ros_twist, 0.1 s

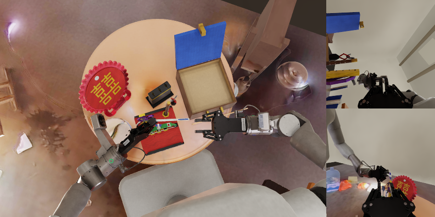R 246 -124 336, 31 94 12, 94 -32 8, 24. L 309 -5 318, 31 -89 34, 1 36 93, 5. Camera 141 28 1176, 22 -8 -97, -35 -94 0

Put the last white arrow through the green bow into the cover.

right_twist: {linear: {x: 0.000, y: 0.000, z: 0.000}, angular: {x: 0.00, y: 0.00, z: 0.00}}
right_gripper: {position: 0.024}
left_twist: {linear: {x: -0.025, y: 0.000, z: -0.024}, angular: {x: -0.11, y: 0.11, z: 0.01}}
left_gripper: {position: 0.000}
